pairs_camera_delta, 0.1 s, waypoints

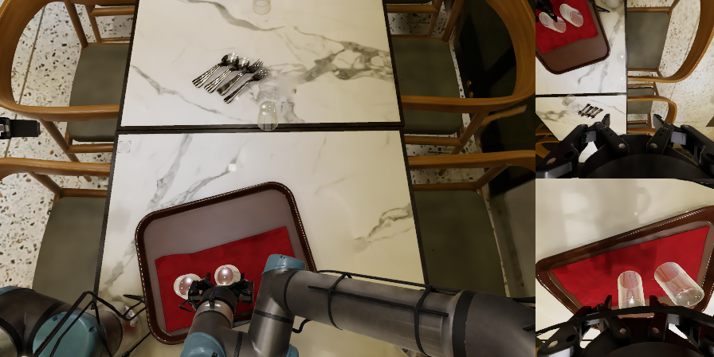R -103 243 867, 0 -17 99, -100 -1 0, 78. L -454 -89 628, -2 -14 99, -100 0 -2, 87. Camera 974, 1 -32 -95

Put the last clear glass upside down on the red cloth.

R: position x=+6 y=-44 z=-53 rotation rx=-0.3 ry=-0.3 rz=-0.1 grip=-1 | L: position x=+0 y=+0 z=+0 rotation rx=+0.2 ry=-0.1 rz=+0.1 grip=+1
